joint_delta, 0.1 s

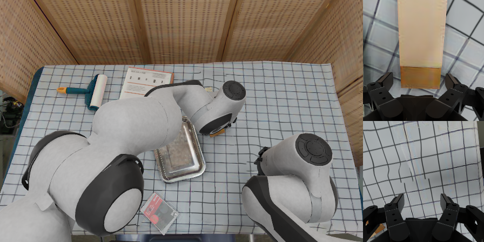R joints 15 -17 -19 -164 -10 148 62, 352 -257 135, 1 1 -100, -98 20 0, 60. L joints -12 49 -27 -96 30 137 -123, 545 -141 14, 0 0 -100, 41 -91 0, 85. Camera 231 -4 870, 37 1 -93, 5 -100 1

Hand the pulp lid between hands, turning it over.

R500501500500500500500501 L508488492491493496504500
